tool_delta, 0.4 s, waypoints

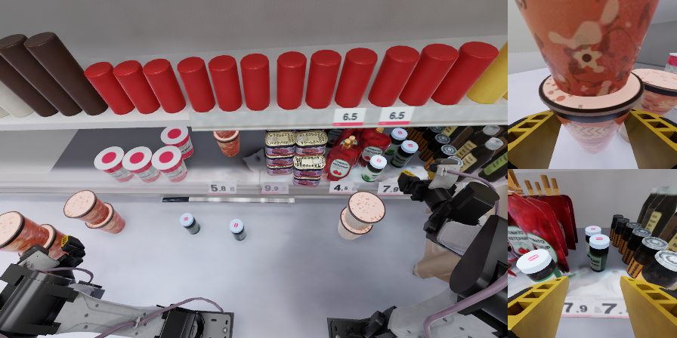R 449 602 370, 4 26 96, 100 0 -4, 66. L -667 639 178, -69 7 72, 72 -2 69, 77. Camera 700, -7 82 57, 100 8 0

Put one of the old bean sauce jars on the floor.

R506506522495499502499 L441434586476501503495
